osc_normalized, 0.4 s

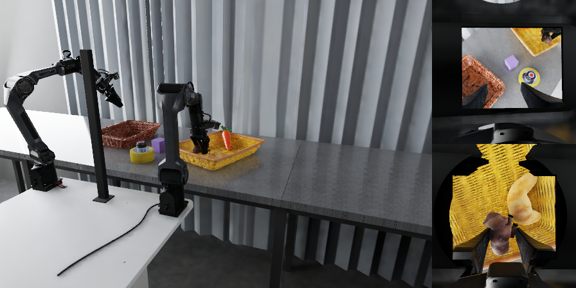R 291 -290 65, 9 -10 -99, -68 -73 1, 51. L 298 120 251, 47 -44 -77, -77 -64 -10, 71. Camera -857 -723 493, 91 29 -31, 31 -95 1

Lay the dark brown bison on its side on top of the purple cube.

[0.003, 0.004, 0.002, 0.000, 0.000, 0.000, 0.70, 0.000, 0.000, 0.000, 0.000, 0.000, 0.000, -0.43]
